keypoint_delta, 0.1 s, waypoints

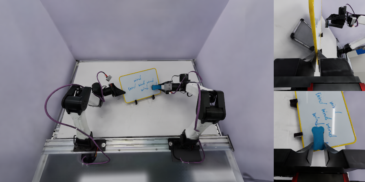R 177 753 497, -93 32 20, -5 -61 79, 33. L -96 770 465, 92 6 38, 28 -78 -57, 6. Camera 853, 0 85 52, 100 -1 0

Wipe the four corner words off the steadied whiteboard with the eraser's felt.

R500498500500494508500506492 L499500500499505504502496497
